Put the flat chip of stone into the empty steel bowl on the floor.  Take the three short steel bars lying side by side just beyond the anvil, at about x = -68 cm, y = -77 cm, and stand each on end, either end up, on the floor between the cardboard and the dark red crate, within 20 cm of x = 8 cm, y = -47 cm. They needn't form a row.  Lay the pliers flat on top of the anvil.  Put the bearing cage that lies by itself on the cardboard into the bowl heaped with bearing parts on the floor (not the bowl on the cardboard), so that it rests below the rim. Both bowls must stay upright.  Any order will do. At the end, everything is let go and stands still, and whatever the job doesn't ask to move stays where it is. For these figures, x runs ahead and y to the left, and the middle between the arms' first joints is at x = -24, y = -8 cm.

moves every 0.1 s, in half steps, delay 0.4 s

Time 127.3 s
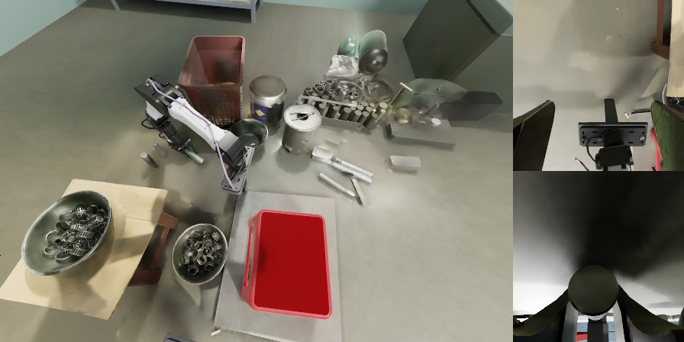C561 R419706382528594481558500582028 L379580191455589512525499597087

R511442490
R503408497501500502490
R487374506505500509490
R452350533521500531490
R426340550535500550490
R416348557545500565490
R409366562552500576490
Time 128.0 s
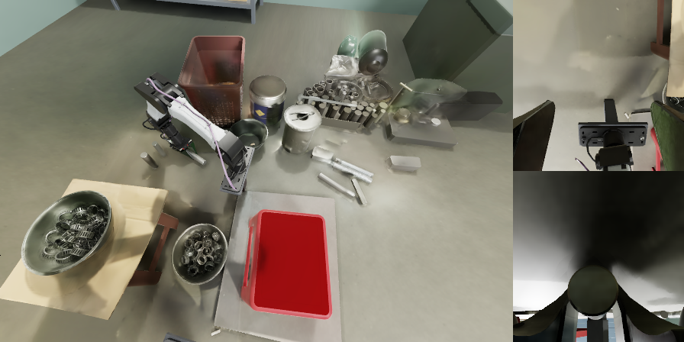C561 R422704381529594480558500582028 L379580191455589512525499597087

R409380562555500579490
R404382565557500582490
R391384573560500588490
R378382582564500593490
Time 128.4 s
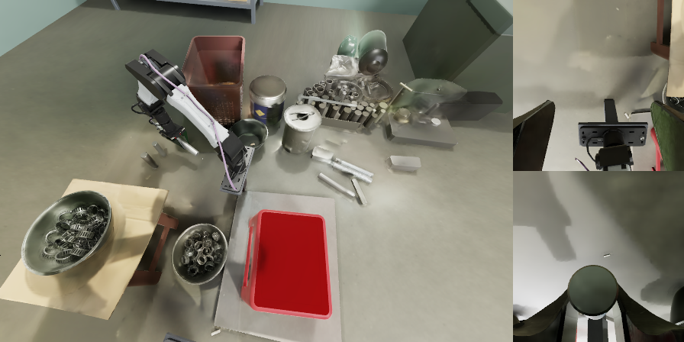C561 R414684386508600495558500582028 L379580191455589512525499597087

R365386590567500596490
R357388595568500600490
R353384597572498603490
R349372598573498607490
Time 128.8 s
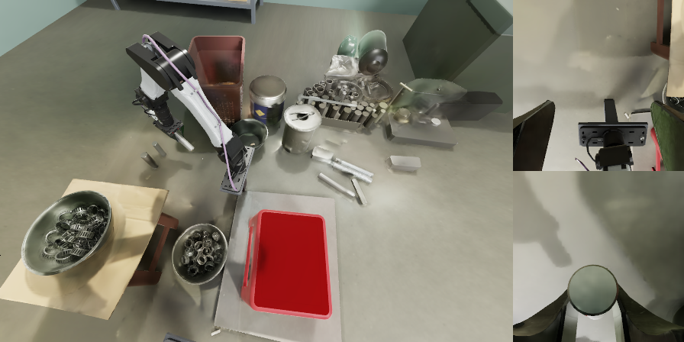C561 R410674388481597514558500582028 L379580191455589512525499597087

R350362595575498608490
R350358595576498610490
R364380585570498603490
R382402570564498593490
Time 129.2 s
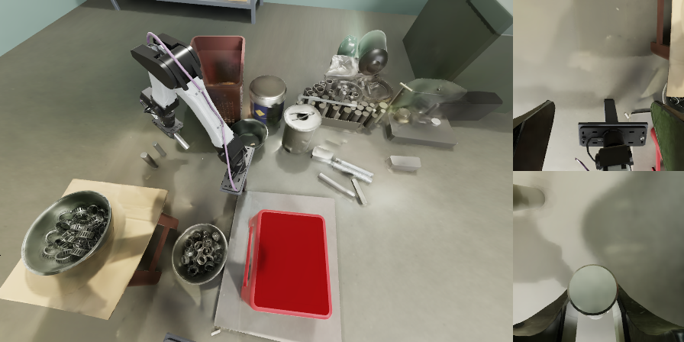C561 R404674393457585531558500582028 L379580191455589512525499597087

R404422555552498576490
R416428546544498563490
R420402545540498558490
R419374548540498556490
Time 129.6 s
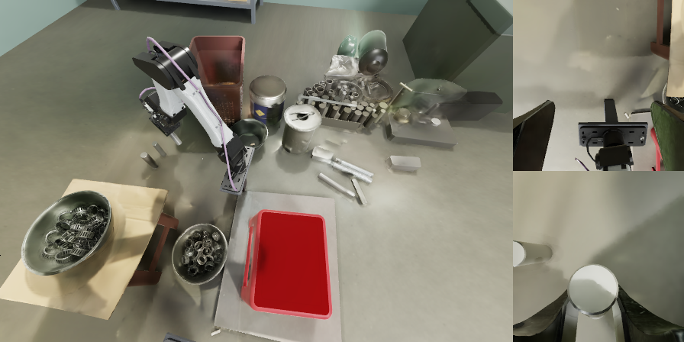C561 R396673399439566543558500582028 L379580191455589512525499597087

R416358551540498558490
R416358551538498557490
R423366546536498553490
R426370543533498550490
